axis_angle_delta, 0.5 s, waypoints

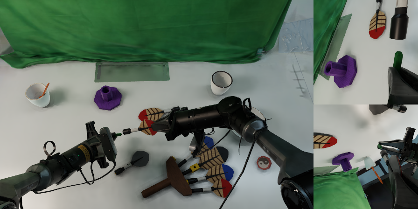R 338 0 154, 10 84 -54, -80 39 45, 2. L 348 143 61, 65 -47 -59, -75 -28 -60, 7. Camera 12 15 824, 51 -2 -86, -1 -100 2

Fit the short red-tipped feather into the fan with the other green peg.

right position: 0.0 0.0 0.0; rotation: -0.13 0.14 -0.98 0.2; gripper: 0.0
left position: 0.1 -0.1 0.4; rotation: -0.37 -0.92 -0.08 0.6; gripper: 0.0
